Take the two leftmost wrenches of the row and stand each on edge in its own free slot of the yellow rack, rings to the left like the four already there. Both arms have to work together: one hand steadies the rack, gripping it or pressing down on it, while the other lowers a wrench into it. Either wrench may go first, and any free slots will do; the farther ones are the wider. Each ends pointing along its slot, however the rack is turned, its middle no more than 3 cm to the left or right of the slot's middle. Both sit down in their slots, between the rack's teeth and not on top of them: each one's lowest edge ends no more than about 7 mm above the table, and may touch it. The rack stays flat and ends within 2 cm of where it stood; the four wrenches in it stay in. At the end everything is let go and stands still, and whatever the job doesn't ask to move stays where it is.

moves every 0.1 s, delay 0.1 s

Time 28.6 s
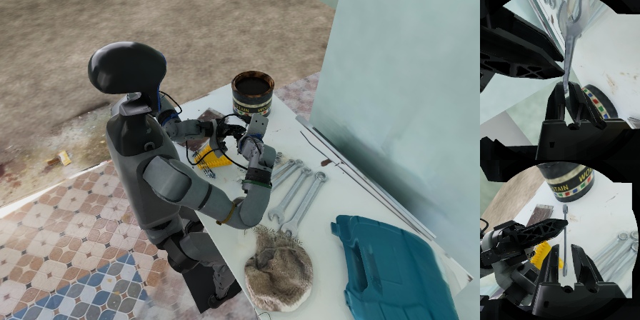C551 R504673407484561577590541487017e507654333 L508672415593528522465587536008e435658433

R499504504
R500503503e497505505
R500502502e497505504
R500501500500500500486
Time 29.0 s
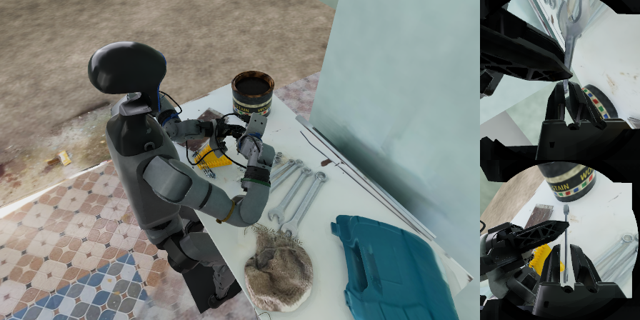C551 R504674409483561577590541487015e506655335 L508672415593528522465587536008e435658433

R502501499500501499486
R499500499501500500495
hold
hold
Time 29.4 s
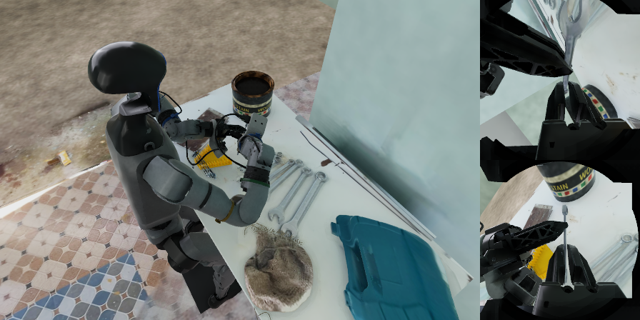C551 R504674409484561577590541486006e506655335 L508672415593529522465587536008e435658433

hold
hold
hold
hold
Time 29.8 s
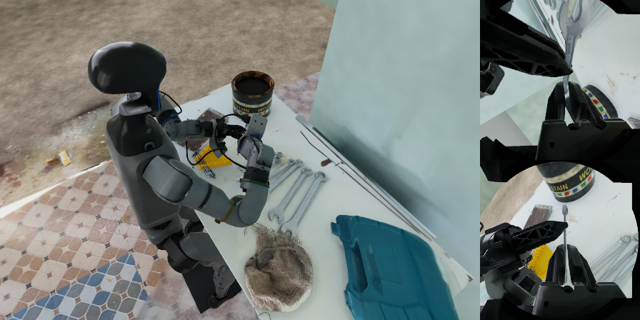C551 R504674409484561578590540486006e505656335 L508672414593528521465587536008e435658433

L500500501500500500509
hold
hold
hold
hold
